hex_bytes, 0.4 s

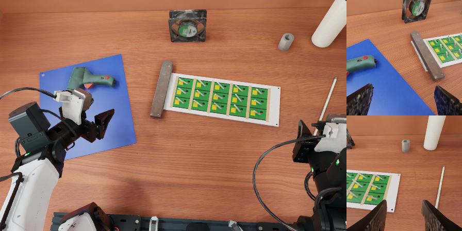R 285 596 202, 9 39 91, 100 0 -10, 41. L -244 609 273, 46 48 75, 87 -5 -50, 70. Camera 748, -7 93 37, 100 8 0

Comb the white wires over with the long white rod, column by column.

75B8BF8B474C5F08B49337B76949086295F8A15429
